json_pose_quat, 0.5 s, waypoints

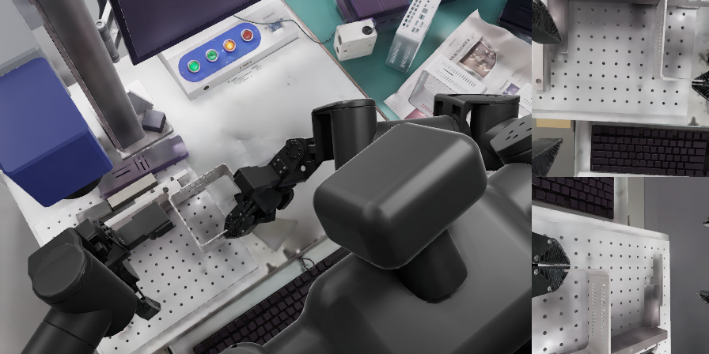R 295 93 89, -1 70 -71, 100 0 -1, 3. L 278 289 149, -11 -12 -99, -99 -5 12, 101. Camera 3 209 1117, 31 -21 -93, -57 -82 0
{"right": {"position": [0.295, 0.093, 0.089], "rotation": [0.272, -0.656, -0.653, -0.263], "gripper": 0.003}, "left": {"position": [0.278, 0.289, 0.149], "rotation": [0.084, 0.723, -0.685, 0.002], "gripper": 0.101}}

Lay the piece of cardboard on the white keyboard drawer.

{"right": {"position": [0.297, 0.220, 0.076], "rotation": [0.273, -0.652, -0.656, -0.265], "gripper": 0.000}, "left": {"position": [0.261, 0.389, 0.187], "rotation": [0.097, 0.803, -0.588, 0.005], "gripper": 0.107}}
